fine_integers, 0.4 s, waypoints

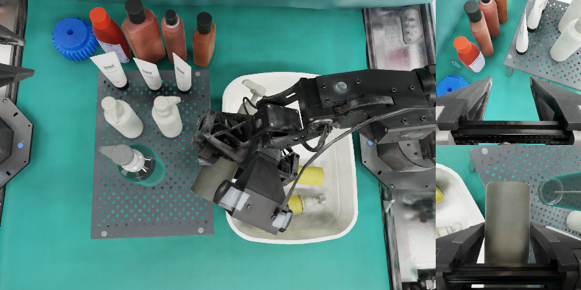R -74 -36 220, -21 41 -89, 36 87 32, 51. L 80 261 278, 26 -68 -68, -93 -36 0, 46. Camera -127 -8 691, 18 -5 -98, 0 -100 5
-7362,-3603,22019,-4623,-27658,-5570,5147,8026,26072,27788,20835,-14291,9068,4627

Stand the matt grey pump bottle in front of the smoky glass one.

-11294,-911,25790,140,-31071,-7700,1056,8047,26081,27811,20830,-14299,9080,4652
